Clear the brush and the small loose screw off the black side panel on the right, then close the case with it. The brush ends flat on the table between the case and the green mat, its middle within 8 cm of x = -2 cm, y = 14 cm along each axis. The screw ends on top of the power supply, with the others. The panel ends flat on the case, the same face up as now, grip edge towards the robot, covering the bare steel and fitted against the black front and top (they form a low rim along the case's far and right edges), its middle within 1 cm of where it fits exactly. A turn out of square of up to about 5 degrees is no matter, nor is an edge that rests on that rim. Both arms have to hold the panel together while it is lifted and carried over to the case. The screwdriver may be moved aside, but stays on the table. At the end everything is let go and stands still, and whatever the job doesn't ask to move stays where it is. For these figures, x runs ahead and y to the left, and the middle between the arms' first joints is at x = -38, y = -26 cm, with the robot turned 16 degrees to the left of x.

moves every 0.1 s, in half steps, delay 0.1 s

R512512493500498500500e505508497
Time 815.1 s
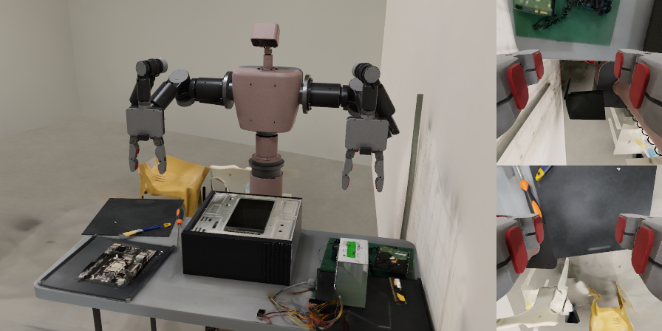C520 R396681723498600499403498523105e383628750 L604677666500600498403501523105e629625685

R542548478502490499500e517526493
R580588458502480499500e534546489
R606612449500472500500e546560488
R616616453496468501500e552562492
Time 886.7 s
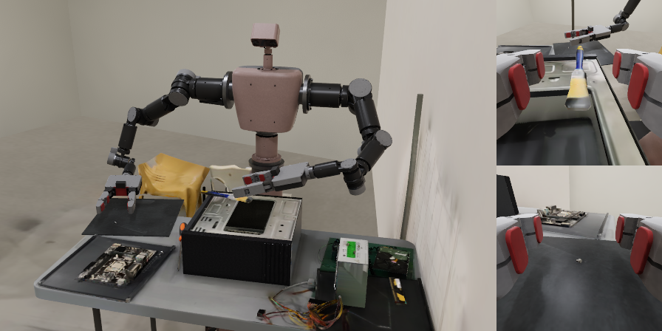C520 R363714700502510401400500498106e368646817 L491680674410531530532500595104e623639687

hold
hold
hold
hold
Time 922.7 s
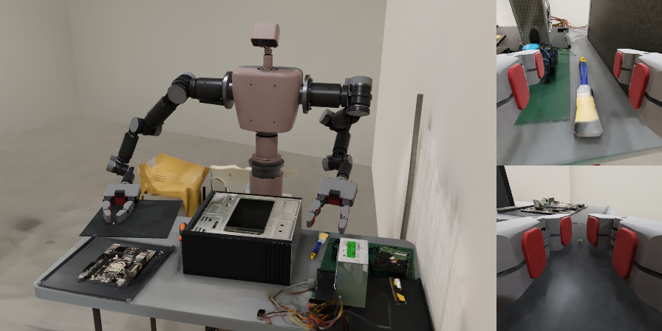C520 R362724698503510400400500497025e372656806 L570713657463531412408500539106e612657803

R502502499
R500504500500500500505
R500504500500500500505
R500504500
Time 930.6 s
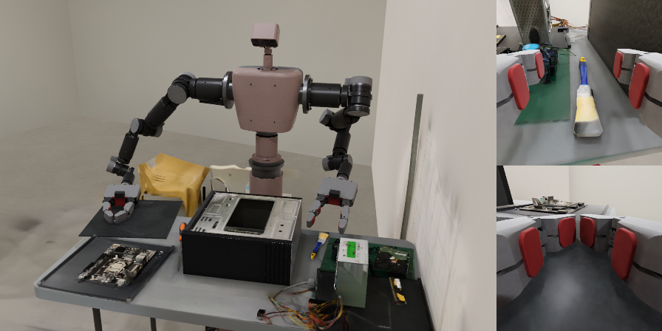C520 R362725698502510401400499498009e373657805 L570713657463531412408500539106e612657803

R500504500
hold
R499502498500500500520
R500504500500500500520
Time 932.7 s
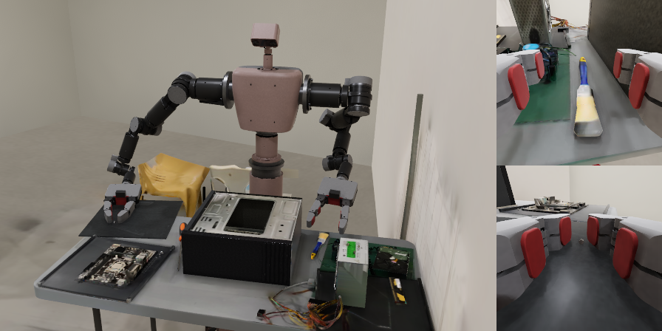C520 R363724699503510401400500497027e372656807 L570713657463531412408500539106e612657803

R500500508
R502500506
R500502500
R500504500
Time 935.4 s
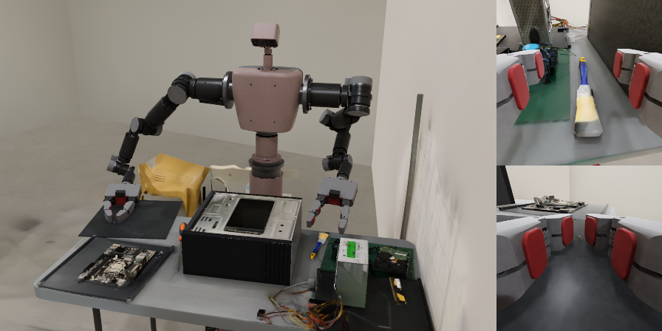C520 R362725700502510401400499497022e372656807 L570713657463531412408500539106e612657803

R500504500500500500505
R500504500500500500505
R500504500
R499504498
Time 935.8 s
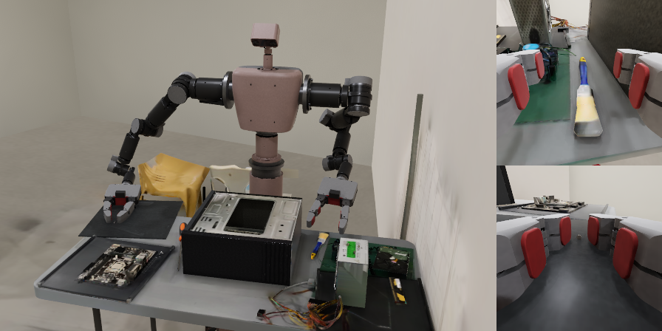C520 R362725700502510401400499497028e373657806 L570713657463531412408500539106e612657803

hold
R500504500
R500506500
R500504500
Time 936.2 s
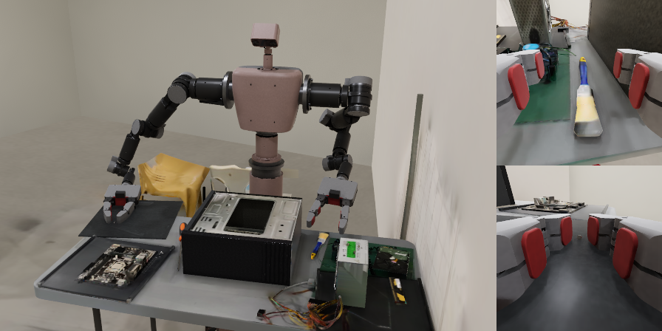C520 R362725700503509400400500497027e374658805 L570713657463531412408500539106e612657803

hold
hold
Re501502489
Re501502489
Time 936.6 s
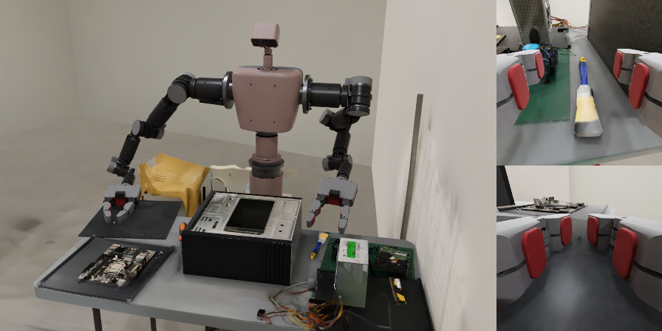C520 R362725700502509400400500498027e375659804 L570713657463531412408500539106e612657803

R502504499
hold
hold
hold
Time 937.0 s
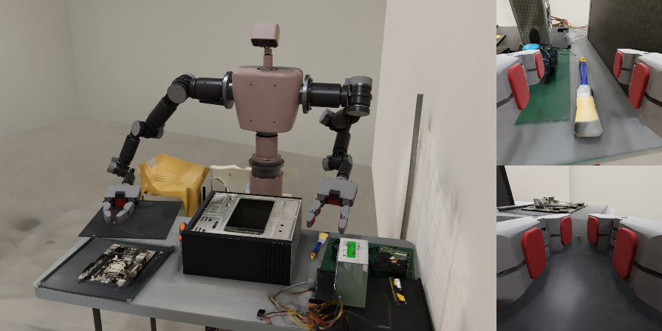C520 R362725699502509400400500498027e374658803 L570713657463531412408500539106e612657803

hold
R501490502
R501478502
R502486499
R501496498
R499502498
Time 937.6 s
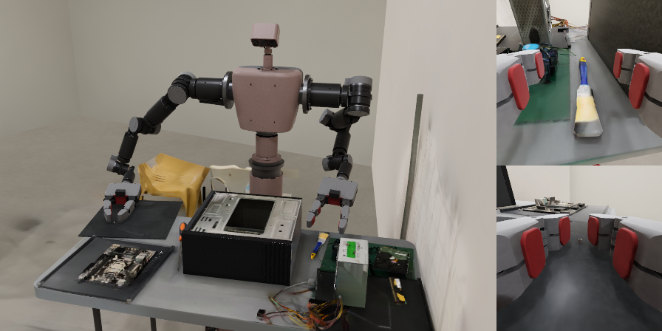C520 R363724700503510401400499497029e371656806 L570713657463531412408500539106e612657803

R500504500
R500504500
R500504500
R500504500
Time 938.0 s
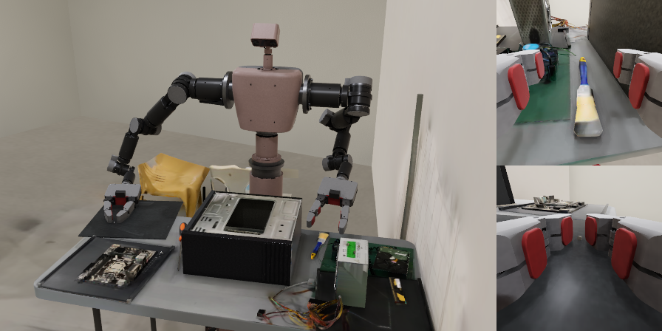C520 R362725700502510401400499498030e372656805 L570713657463531412408500539106e612657803

R500504500
R501504498
R499504498
R500504500
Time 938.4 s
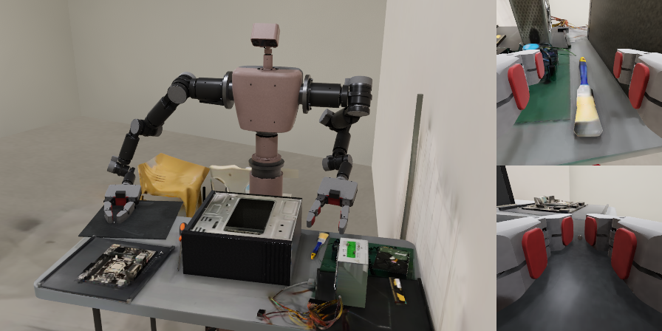C520 R362725700503510401400500497027e373658804 L570713657463531412408500539106e612657803

R502504499
R500504500
R500504500
hold
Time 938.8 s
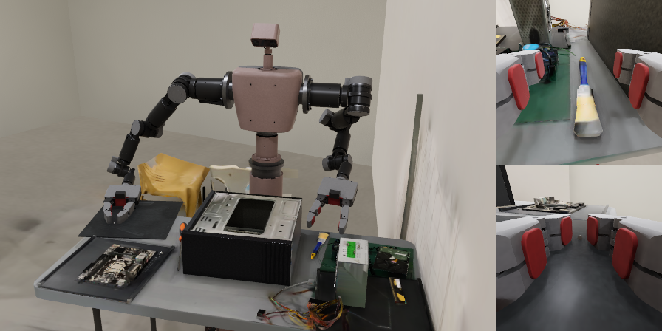C520 R362725699503509400400500497027e374658803 L570713657463531412408500539106e612657803

hold
hold
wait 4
R500490500
R500478500
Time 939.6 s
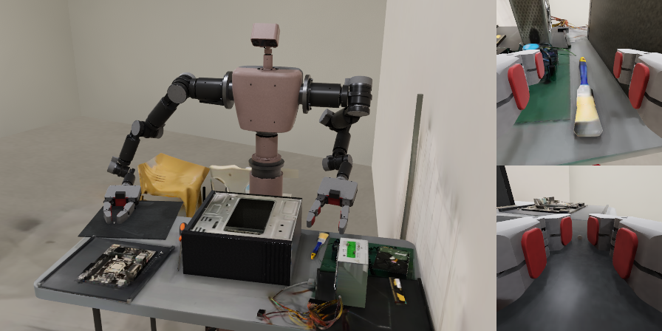C520 R362725699502509400400500498027e374658803 L570713657463531412408500539106e612657803

R500486500
R499496498
R499502498
R500504500
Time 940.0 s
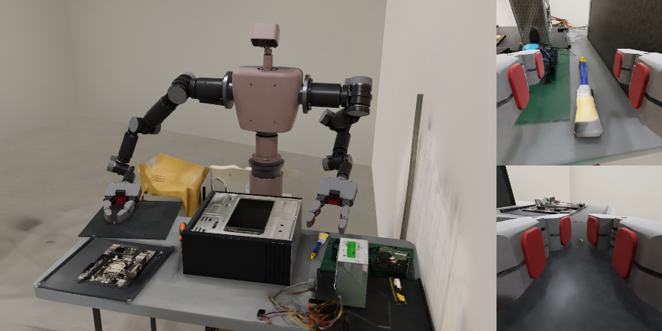C520 R362724699502510401400499497029e371656806 L570713657463531412408500539106e612657803

R500504500
R500504500
R499504498
R499504498499500498506
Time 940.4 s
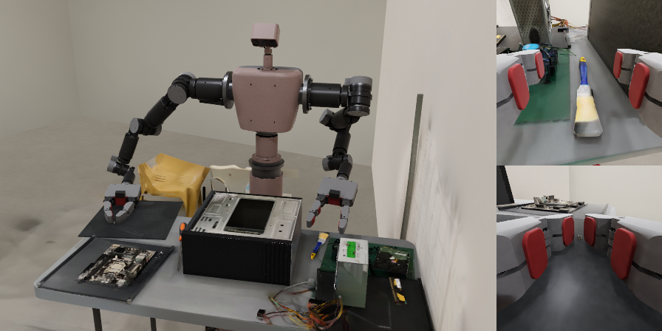C520 R362725699502510401400499498024e372657805 L570713657463531412408500539106e612657803

R500504500
R500504500
R500504500
R500504500
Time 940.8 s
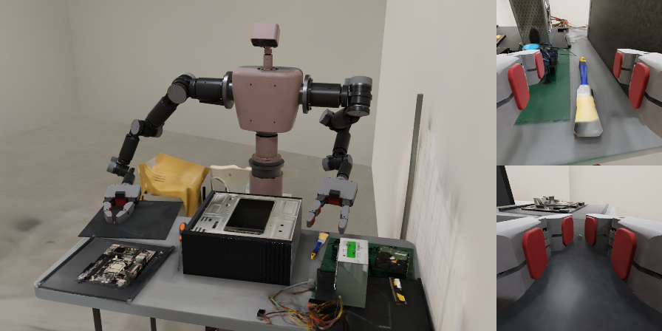C520 R362725699503510400400500497025e373658803 L570713657463531412408500539106e612657803

R500504500
R502504499
R500504500
hold
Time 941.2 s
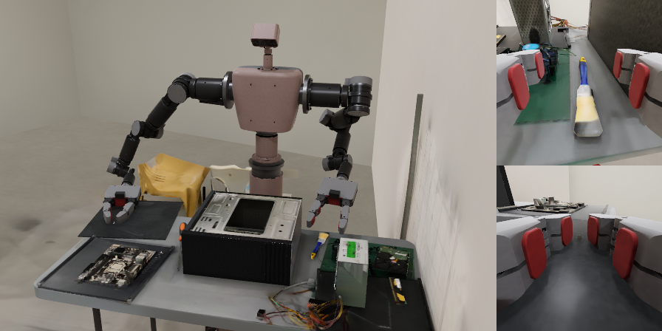C520 R362725699503509400400501497026e374659802 L570713657463531412408500539106e612657803

hold
hold
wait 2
R501500498501500502496
hold
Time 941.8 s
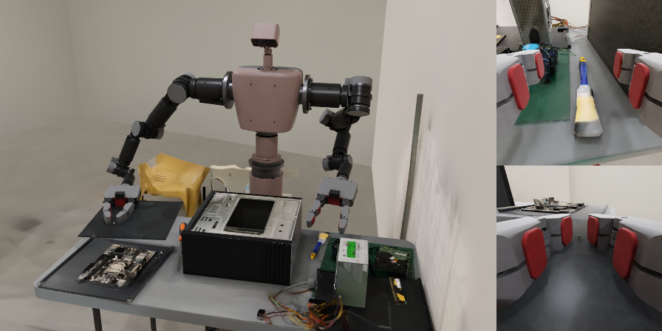C520 R362725698503509400400501498024e375659802 L570713657463531412408500539106e612657803

R500502500501500502490
R500502500500500500490
hold
hold
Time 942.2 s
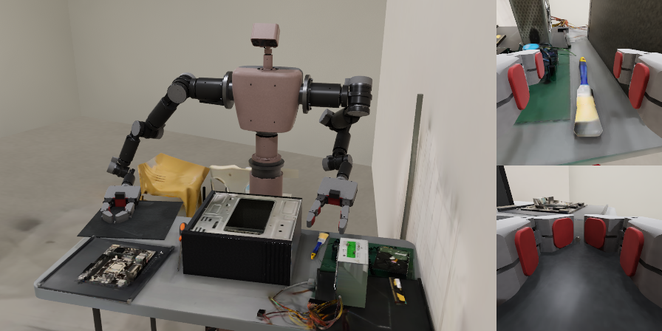C520 R362725698502509400400500498009e374659802 L570713657463531412408500539106e612657803

hold
R501494502
R501486502
R501478502
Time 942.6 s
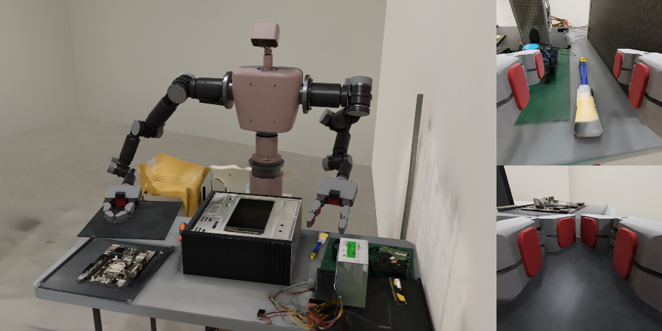C520 R363725699502509400400500498008e373658804 L570713657463531412408500539106e612657803

R498472501
R500472500
R500472500
R499474502
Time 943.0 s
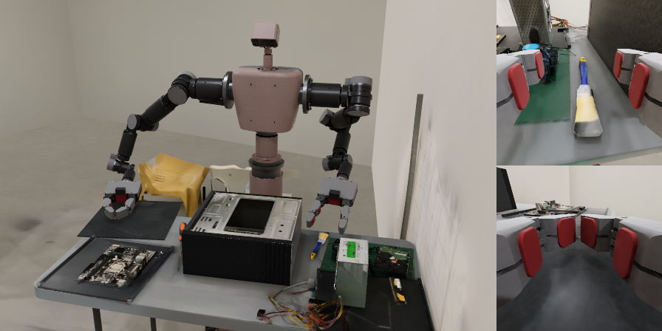C520 R363719699503510401400500497008e368651808 L570713657463531412408500539106e612657803

R499482502
R500492500
hold
hold
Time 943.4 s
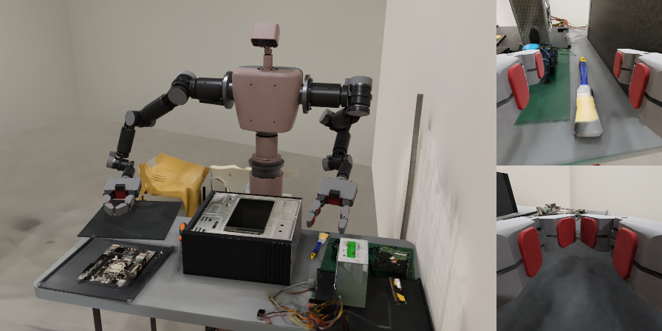C520 R363717699503510401400500497008e366648809 L570713657463531412408500539106e612657803

hold
R502500493e502504499
R514502476498504501500e505510497
R533502452496506501500e512520491
R556500429495506497500e517528485
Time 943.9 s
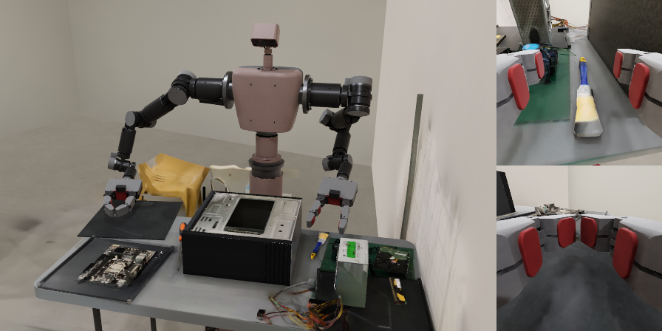C520 R366718694500509400400499500008e368650808 L570713657463531412408500539106e612657803

R578492411495506495500e523534477
R603482396495502495500e525536470
R627466385494498493500e529538463
R648444382494492491500e532536458
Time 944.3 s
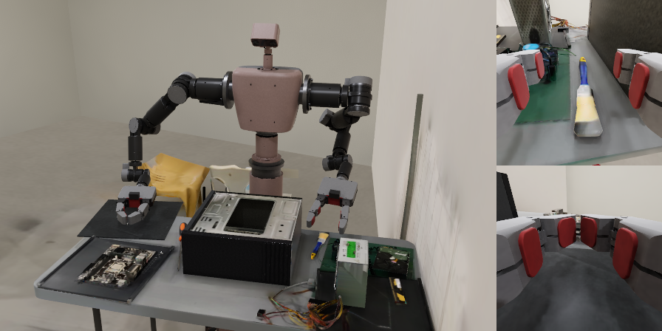C520 R384715675498506400400501502008e372657803 L570713657463531412408500539106e612657803

R668422387494486493500e534532456
R676400399492482494500e535528451
R674386416490480494500e534522449
R663382436489480497500e531518452
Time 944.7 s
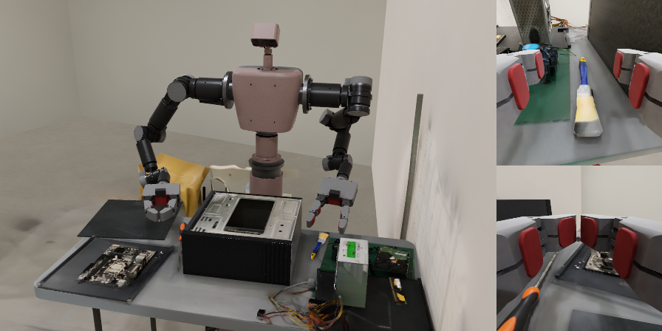C520 R425695650512501401401504488008e380663793 L570713657463531412408500539106e612657803

R640388458489480497500e527512460
R605410476489484497500e519506470
R561444488493490498500e511504480
R521478494e503500495
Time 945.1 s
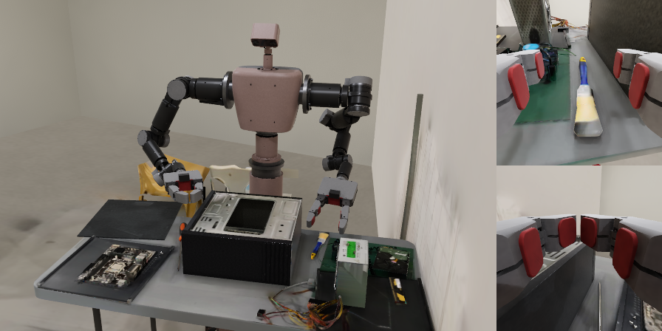C520 R447678644523494403403504477008e384666786 L570713657463531412408500539106e612657803

R501496498
hold
hold
hold
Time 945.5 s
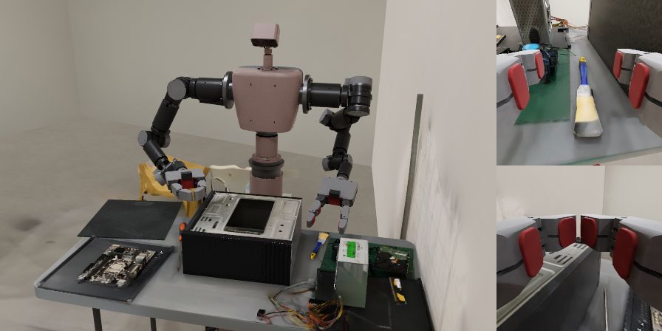C520 R449676644524494403403505476008e385666785 L570713657463531412408500539106e612657803

R502500501e506504500
R515500502498504501500e524518504
R528502503498508499500e547532504
R539506506497512497500e566542507
R544508509497516497500e588546512
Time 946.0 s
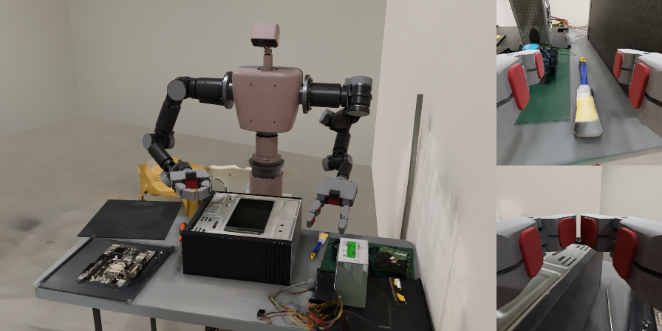C520 R454676645518491402402504481008e395672787 L570713657463531412408500539106e612657803

R545508513501520496500e604544516
R541508514505524497500e615538519
R537512513508526498500e623528519
R531512515512526499500e623516519
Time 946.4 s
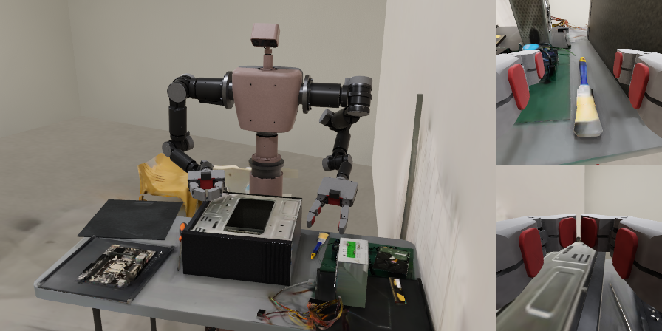C520 R462678647500494400400504499008e417679790 L570713657463531412408500539106e612657803

R525514516516524500500e619504518
R517514516516524500500e610492516
R510514516516522500500e598486511
R508514514517516502500e579482508
